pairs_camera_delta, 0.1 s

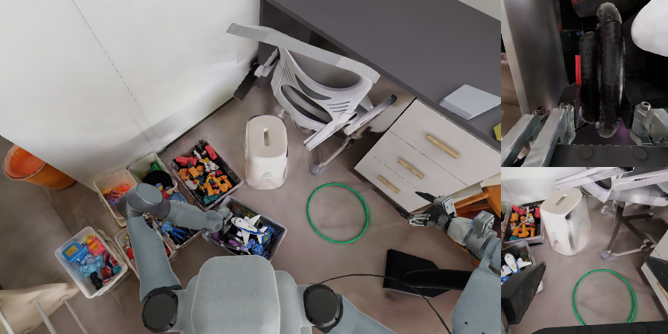R 536 112 891, -43 -39 82, 86 -47 23, 101. L -141 321 1406, 10 27 96, 81 54 -24, 33. Camera 1531, 0 -41 -91

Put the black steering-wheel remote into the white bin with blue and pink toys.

L: position x=-1 y=-5 z=-8 grip=-33
